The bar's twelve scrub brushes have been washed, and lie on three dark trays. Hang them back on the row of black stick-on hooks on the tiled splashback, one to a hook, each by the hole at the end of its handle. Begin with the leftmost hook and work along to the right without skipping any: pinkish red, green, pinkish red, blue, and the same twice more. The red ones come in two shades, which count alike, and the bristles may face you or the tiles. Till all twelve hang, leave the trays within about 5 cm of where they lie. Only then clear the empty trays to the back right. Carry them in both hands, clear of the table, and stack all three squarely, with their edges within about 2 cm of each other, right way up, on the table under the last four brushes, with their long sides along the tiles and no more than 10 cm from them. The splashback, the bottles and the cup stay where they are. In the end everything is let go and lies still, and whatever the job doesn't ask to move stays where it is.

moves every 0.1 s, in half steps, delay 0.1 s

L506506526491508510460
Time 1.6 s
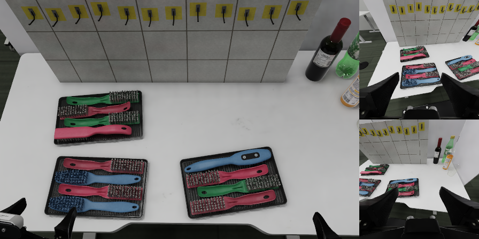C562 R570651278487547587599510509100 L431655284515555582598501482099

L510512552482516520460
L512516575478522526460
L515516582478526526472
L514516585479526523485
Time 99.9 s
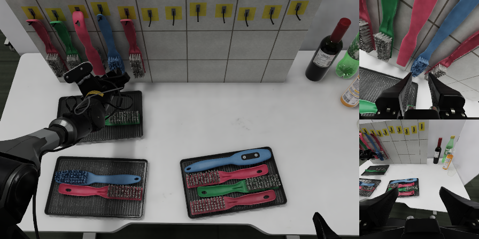C562 R570651278487547587599510509100 L448677379508550586587454519038

L475530480465486466500
L474524482465482466500
L476518484466482468500
L478518483464480469500
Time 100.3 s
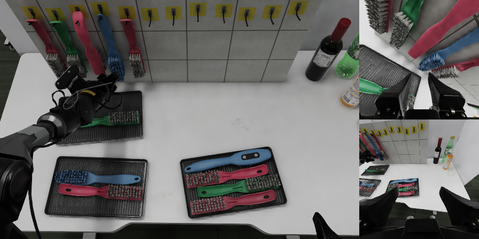C562 R570651278487547587599510509100 L443683376510564576575444537038

L483516483465480471500
L486518482465478471500
L487520479464480475500
L487524477461480479500
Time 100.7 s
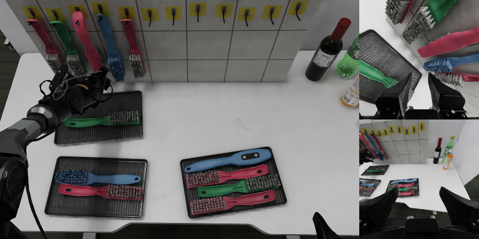C562 R570651278487547587599510509100 L441685375513574566559441555038

L489526477460480481500
L486524475458478482500
L483524474458478486500
L483524472458476491500
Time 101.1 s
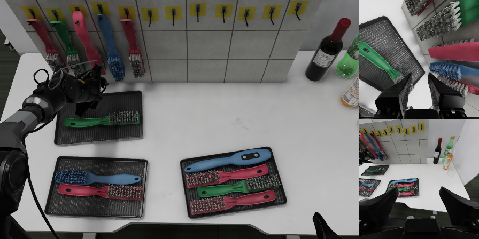C562 R570651278487547587599510509100 L439687373515584552544447572038

L480524471457474495500
L477526470456472498500
L476524466458470502500
L475524465460468503500
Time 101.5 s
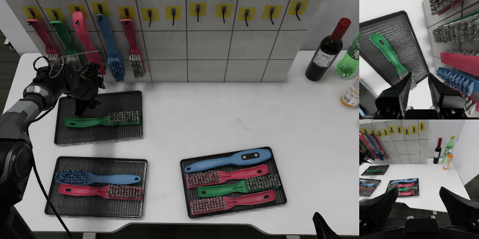C562 R570651278487547587599510509100 L437690370512593536531462587038

L477522464460468503500
L479522463460468503500
L482522460461466505500
L483520457461466505500
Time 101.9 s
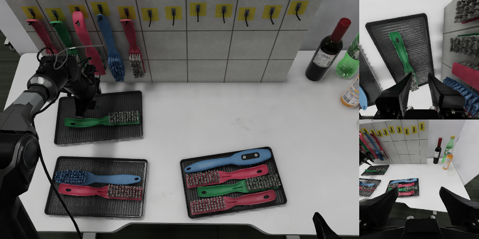C562 R570651278487547587599510509100 L434693367506598520514479597038

L485524456462466507500
L488526459465470505500
L490522465474478504500
L494522474482488503500
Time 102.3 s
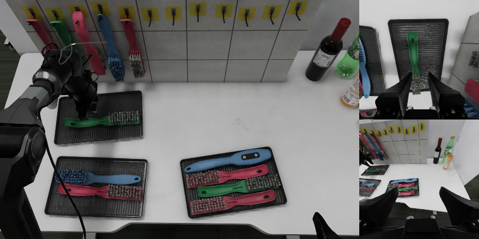C562 R570651278487547587599510509100 L432696363502600504496496600038

L495520481488496503500
L496520484493498503500
L497520486493500503500
L497522486494500502500
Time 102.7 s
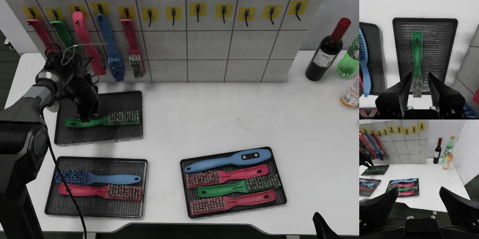C562 R570651278487547587599510509100 L432699362502600500493500600038

L494526485493500503500
L495522487494500502500
L495516487494500502500
L497510486494500502500
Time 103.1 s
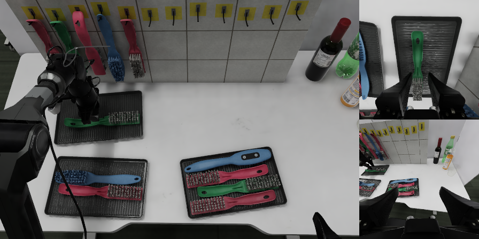C562 R570651278487547587599510509100 L432701362502600499493501600038

L497508486494500502500
L497508486494500502500
L496508484494500502500
L496506489
L497504493
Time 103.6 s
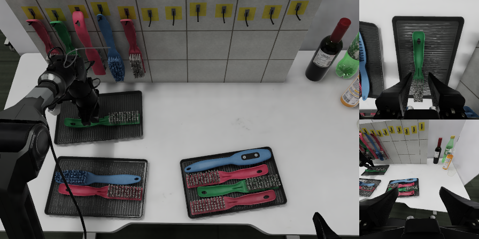C562 R570651278487547587599510509100 L431702361502600498493502600038

L499500496
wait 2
L499512496
L496524495
L497532499
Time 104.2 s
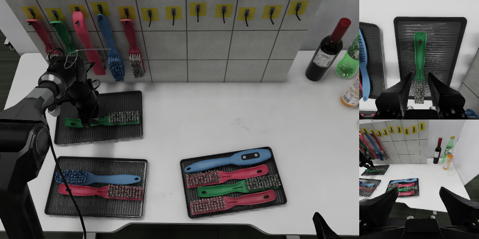C562 R570651278487547587599510509100 L431703360501600497493503600038

L499534503
L500524504
L500520504
L500518504
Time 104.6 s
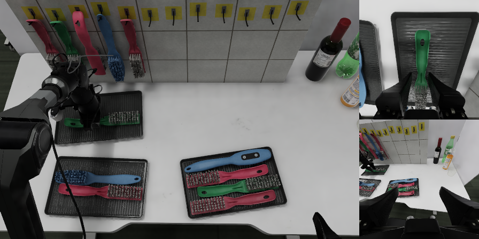C562 R570651278487547587599510509100 L431708359501600496492504600038

L500514504
L501516502
L501516502
L499512503
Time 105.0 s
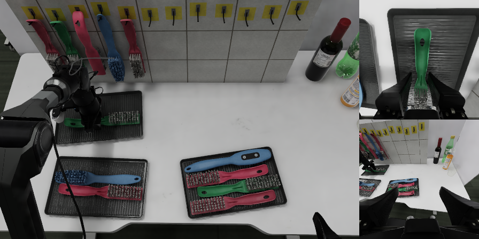C562 R570651278487547587599510509100 L431711359501600496492504600038

L499512503
L500512504
L501510504
L501506502
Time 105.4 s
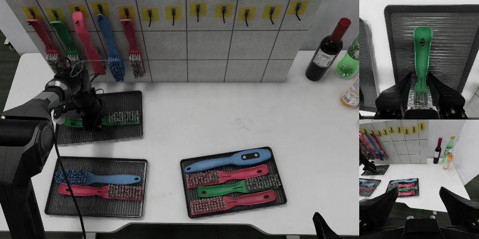C562 R570651278487547587599510509100 L431713359501600496492504600038

hold
hold
hold
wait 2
L499500503503502501463
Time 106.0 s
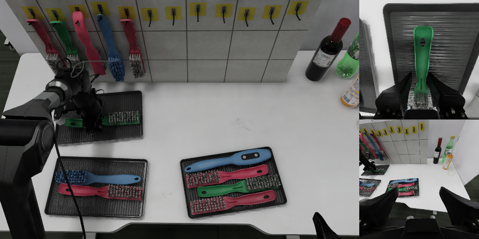C562 R570651278487547587599510509100 L431713359501600496492504600038

L499500503500502500463
L500500504500502500477
L501500502500500500478
L501500502500500500478
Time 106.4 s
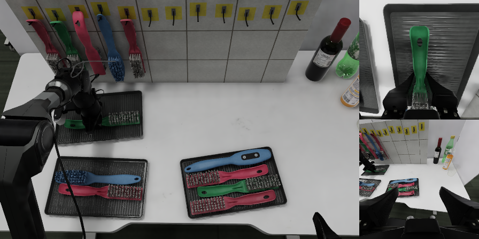C562 R570651278487547587599510509100 L431713359501600497492504600023

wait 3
L504460509511510500490
L507420517519520499490
L511404522527530498490
L513404523533536496490
L518422519535538495490
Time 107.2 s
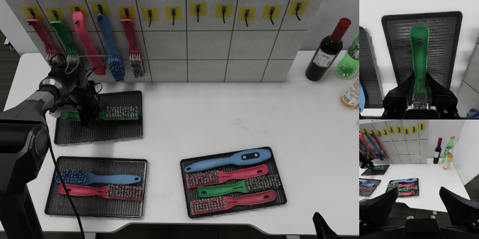C562 R570651278487547587599510509100 L431704362501600506503494600023

L524434516535540495490
L530442516536538492490
L533446517536538492490
L537450518538536492490
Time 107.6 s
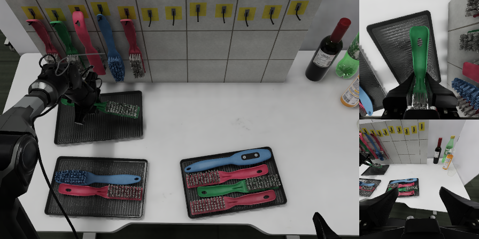C562 R570651278487547587599510509100 L434695365507597523525476594023

L538454519540534493490
L538458519542532496490
L536462520544532498490
L534462521545530504490
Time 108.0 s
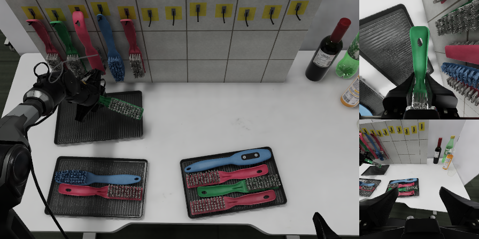C562 R570651278487547587599510509100 L439691368516591539542458580023

L530462521545528510490
L527460519545524517490
L524458518545524521490
L526454516544522524490
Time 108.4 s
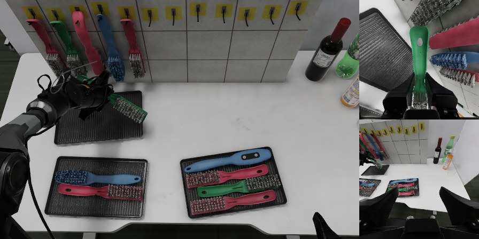C562 R570651278487547587599510509100 L444689370519581555557445561023

L527450515542522524490
L530448512542522524490
L532448511543522526490
L532448511541520527490
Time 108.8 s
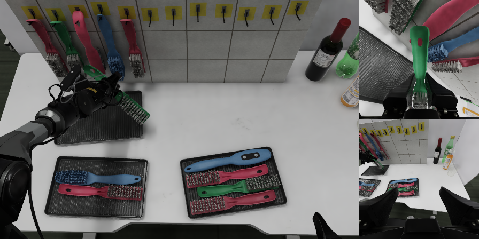C562 R570651278487547587599510509100 L449684373517571568572444541023

L532446509541520527490
L533446508539516528490
L533444508538514526490
L533444508537510528490
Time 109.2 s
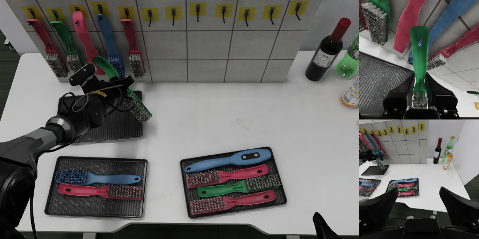C562 R570651278487547587599510509100 L455680374516559579585451520023

L533446508537508528490
L535446508536504531490
L533448506534502532490
L536450505531500535490
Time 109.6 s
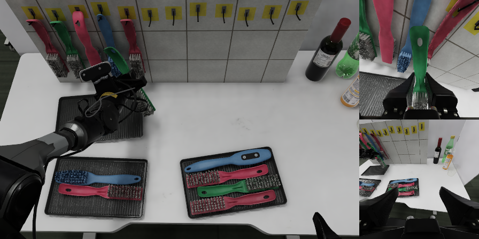C562 R570651278487547587599510509100 L461673376513545588593464505023

L538444504528500534490
L545434504529498536490
L546428503529498536490
L550428502527496537490
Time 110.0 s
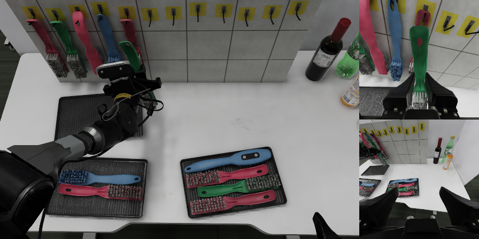C562 R570651278487547587599510509100 L469666377507533594599484498023

L551432504525496535490
L532454511518496523490
L513474516509496512490
L501488519
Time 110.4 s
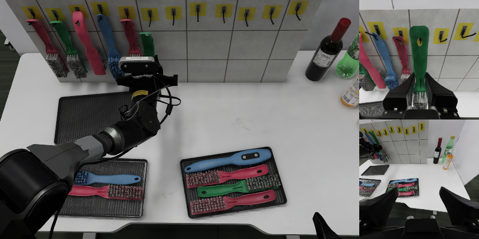C562 R570651278487547587599510509100 L478658378502523597600503497023

L497490514
L494490513
L493490516
L493490514
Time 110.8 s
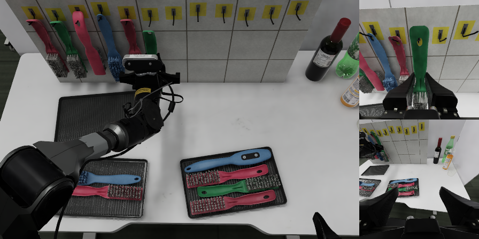C562 R570651278487547587599510509100 L478659380502523597600504497023

L494490513
L497488510
L499488509
L500488506
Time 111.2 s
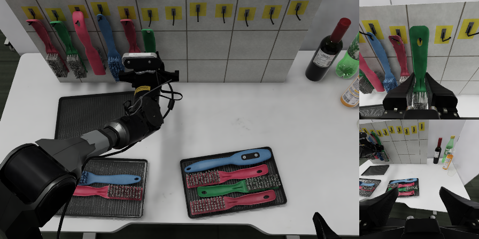C562 R570651278487547587599510509100 L477659382500522597600504499023

L500490506
L500488506
L500488504
L500488504
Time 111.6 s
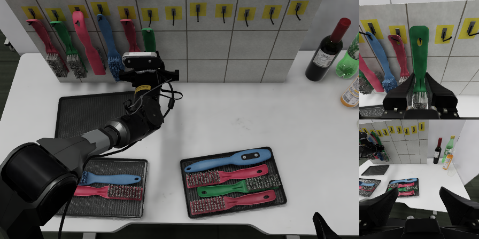C562 R570651278487547587599510509100 L477660382500522597600504499023

L501488502
L501488502
L500490500
L500490500
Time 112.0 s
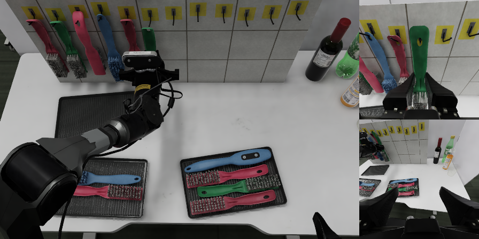C562 R570651278487547587599510509100 L478659383501522597600504498023

L500492500
L500492500
L497494499
L499494498
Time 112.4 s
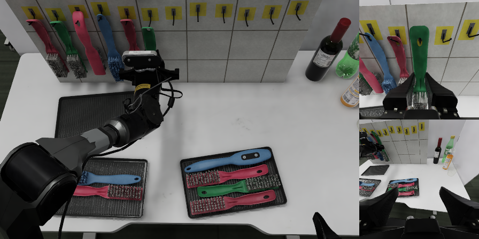C562 R570651278487547587599510509100 L478659383501522597600504498023

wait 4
L499504503
L500504504
L498504507
L499504509
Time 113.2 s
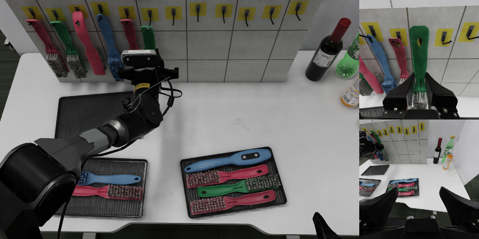C562 R570651278487547587599510509100 L477658383501522598600503498023

L502506510502498499490
L502510510
L502512510
L502514510
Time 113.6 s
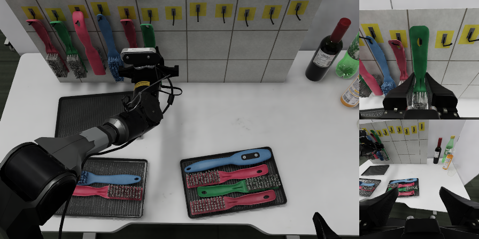C562 R570651278487547587599510509100 L478657384501521598600503498023

L500512511
L498512512
L499514513
L500514515
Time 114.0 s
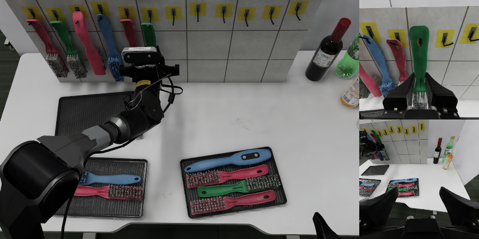C562 R570651278487547587599510509100 L478658385501521598600503499023

L500518522500496500490
L501518523
L501518519
L500518515
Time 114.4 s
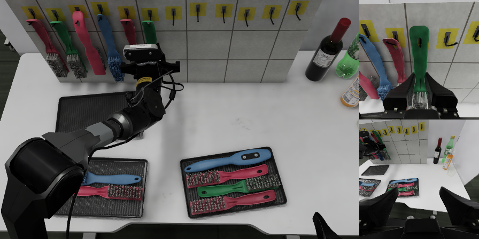C562 R570651278487547587599510509100 L478659388500520598600502500023

L500518517500496500490
L500518517
L498520518
L496520517
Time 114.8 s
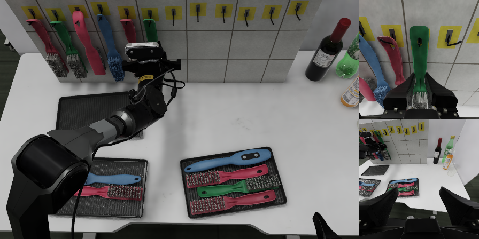C562 R570651278487547587599510509100 L478660390499519598600502500023

L496518512
L498516507
L500514504
L500512504
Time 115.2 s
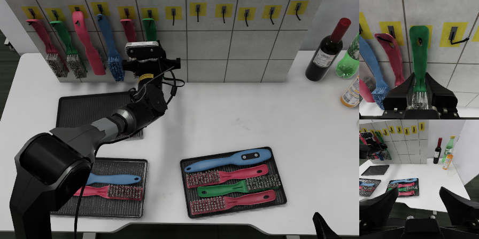C562 R570651278487547587599510509100 L478661392498519598600502501023

L500512504
L500512504
L501510502
L500506500
hold
